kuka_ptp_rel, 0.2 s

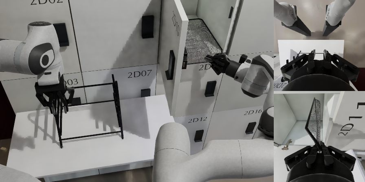R joints 72 -78 -105 -102 24 127 -69, 577 -606 257, 75 66 3, 3 0 -100, 6. L joints -29 -33 4 -145 -2 103 110, 296 97 319, -16 1 -99, 0 100 1, 36. Camera -447 -60 1063, 72 -13 -68, -18 -98 0

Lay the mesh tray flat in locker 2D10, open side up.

R: PTP_REL {A1 2.34, A2 0.13, A3 -0.79, A4 2.30, A5 0.07, A6 -0.26, A7 -0.13}
R: GRIP(0.0)
L: GRIP(36.1)
